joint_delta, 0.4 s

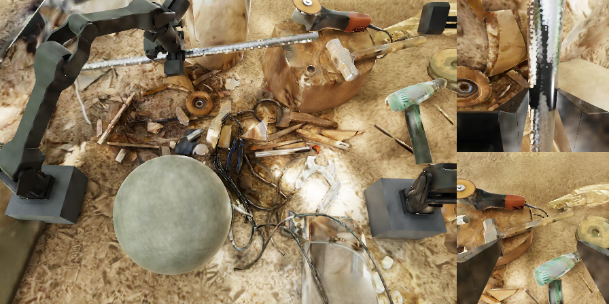R joints 1 71 72 -45 1 0, 350 -490 392, 73 -1 -68, 0 -100 1, 86. L joints -35 144 120 -44 -5 -128, 477 168 130, 36 -15 -92, 93 9 35, 25. Camera -232 -6 857, 44 1 -90, 4 -100 1

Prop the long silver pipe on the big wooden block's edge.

L503503478527501500475
